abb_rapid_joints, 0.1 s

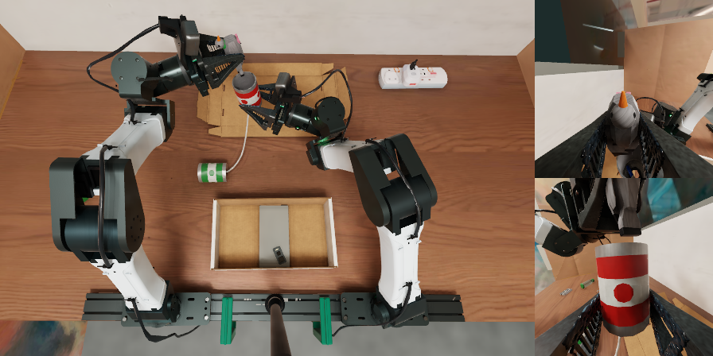R joints 21 133 71 78 -53 16, 459 64 205, 27 95 17, 96 -27 -3, 52. L joints -1 114 75 67 69 -27, 477 85 333, 31 -94 14, -95 -31 2, 37. Camera 65 30 790, 32 -1 -95, 0 -100 1
T_ROB_R: MoveAbsJ [20.8,132.5,71.0,78.2,-52.5,15.5], vmax, fine, tool0;
T_ROB_R: g_MoveTo 52.4;
T_ROB_L: MoveAbsJ [-1.3,114.1,74.9,66.7,69.4,-27.1], vmax, fine, tool0;
T_ROB_L: g_MoveTo 36.6;

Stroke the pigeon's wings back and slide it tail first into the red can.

T_ROB_R: g_MoveTo 40.2;
T_ROB_L: MoveAbsJ [-1.9,113.4,74.6,66.7,68.8,-26.6], vmax, fine, tool0;
T_ROB_L: g_MoveTo 20.5;
